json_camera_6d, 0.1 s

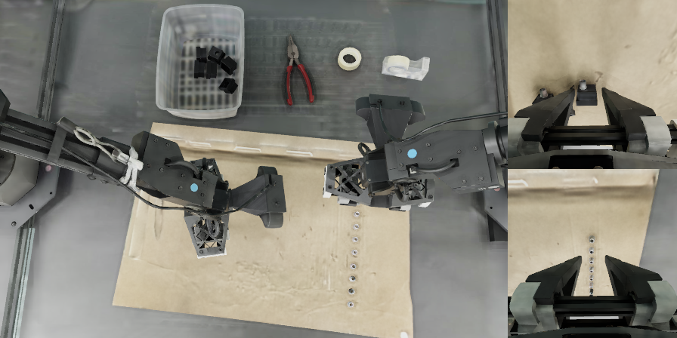R 181 43 720, 4 24 97, 99 10 -6, 27. L -77 81 777, -3 25 97, 12 96 -25, 35. Camera 788, -4 -24 -97
{"right": {"position": [0.181, 0.043, 0.720], "rotation": [0.109, -0.966, 0.235, 0.993, 0.097, -0.063], "gripper": 0.027}, "left": {"position": [-0.077, 0.081, 0.777], "rotation": [0.993, -0.108, 0.056, 0.118, 0.962, -0.245], "gripper": 0.035}}

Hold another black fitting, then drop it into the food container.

{"right": {"position": [0.181, 0.043, 0.720], "rotation": [0.108, -0.966, 0.235, 0.993, 0.096, -0.064], "gripper": 0.028}, "left": {"position": [-0.077, 0.082, 0.778], "rotation": [0.993, -0.102, 0.056, 0.113, 0.962, -0.248], "gripper": 0.035}}
